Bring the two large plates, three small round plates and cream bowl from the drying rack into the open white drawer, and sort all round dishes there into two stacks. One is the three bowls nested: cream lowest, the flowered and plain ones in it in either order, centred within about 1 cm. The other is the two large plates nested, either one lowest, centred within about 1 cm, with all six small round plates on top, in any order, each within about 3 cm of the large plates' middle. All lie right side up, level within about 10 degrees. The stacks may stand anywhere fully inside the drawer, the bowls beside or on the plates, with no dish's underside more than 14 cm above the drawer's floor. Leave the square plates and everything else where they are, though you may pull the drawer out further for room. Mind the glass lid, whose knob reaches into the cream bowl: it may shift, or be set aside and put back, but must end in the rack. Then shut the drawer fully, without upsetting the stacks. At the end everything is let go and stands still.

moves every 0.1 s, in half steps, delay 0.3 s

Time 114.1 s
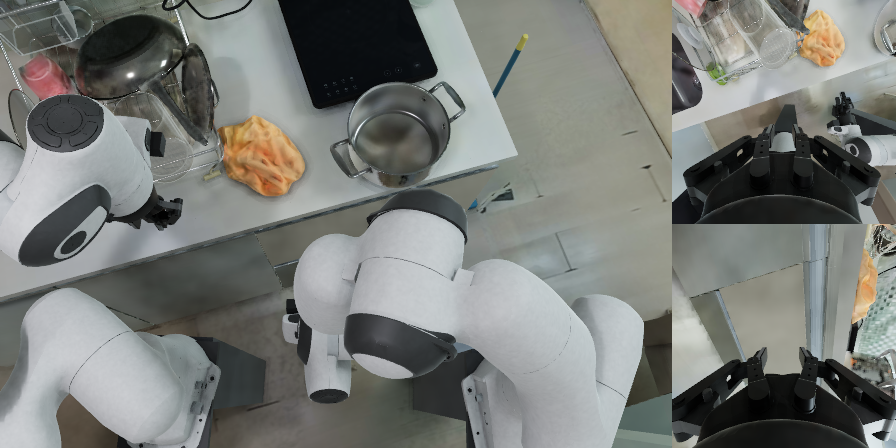C573 R492802319496554584498416554051e519653280 L426705313491600499600509496030e370651211

R498506502
R498506502
R498506502
R498506502
R498506502
R498506502
R498506502
R498506502
R500506502
R500504502
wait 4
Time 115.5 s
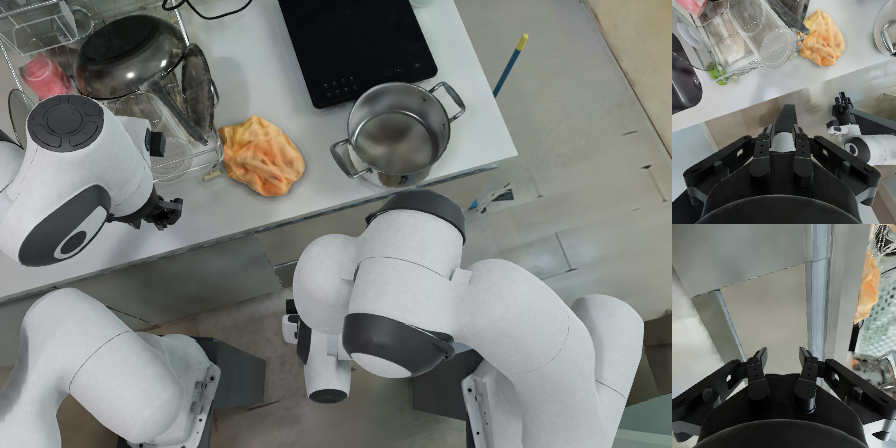C573 R492803319496555584498416555051e519653280 L426705313491600499600509496030e370651211

hold
hold
hold
hold
hold
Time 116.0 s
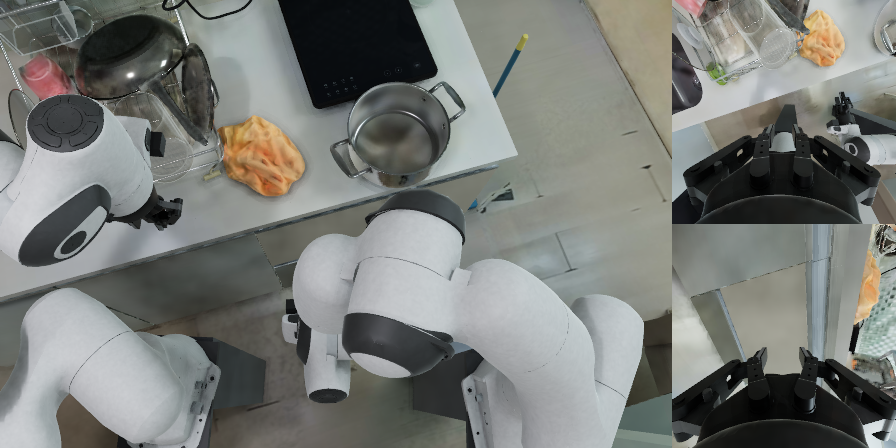C573 R492803319496555584498416554051e519653280 L426705313491600499600509496030e370651211

hold
hold
hold
hold
hold
